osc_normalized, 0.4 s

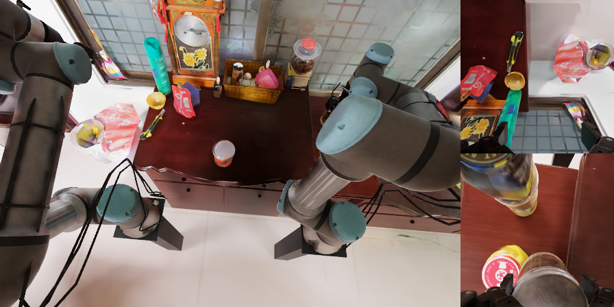R 461 -415 143, 0 0 -100, -11 99 0, 82. L 368 498 427, 49 0 -87, 0 100 0, 87. Camera -184 7 957, 46 2 -89, 8 -100 2

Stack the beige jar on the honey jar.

[0.020, -0.129, -0.008, 0.000, -0.002, -0.038, 0.02, 0.000, 0.000, 0.000, 0.000, 0.000, 0.000, -1.00]
